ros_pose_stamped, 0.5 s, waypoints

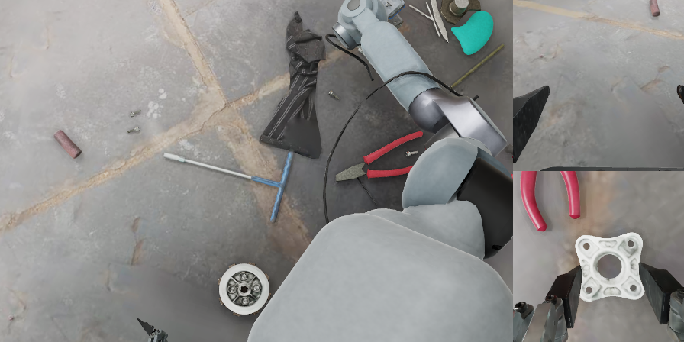R 265 -649 20, -8 -30 -95, -97 26 0, 49. L 304 211 234, 81 -12 -58, -14 -99 1, 101. Camera 109 41 1453, 14 -19 -97, -81 -59 0
right_pose: {position: {x: 0.2648, y: -0.6486, z: 0.0197}, orientation: {x: 0.601, y: -0.784, z: 0.094, w: 0.125}}
right_gripper: {position: 0.0490}
left_pose: {position: {x: 0.3038, y: 0.2113, z: 0.2344}, orientation: {x: 0.886, y: -0.062, z: 0.458, w: 0.038}}
left_gripper: {position: 0.1014}

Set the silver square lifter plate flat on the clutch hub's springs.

right_pose: {position: {x: 0.2611, y: -0.6144, z: 0.0866}, orientation: {x: 0.709, y: -0.681, z: 0.159, w: 0.097}}
right_gripper: {position: 0.0369}
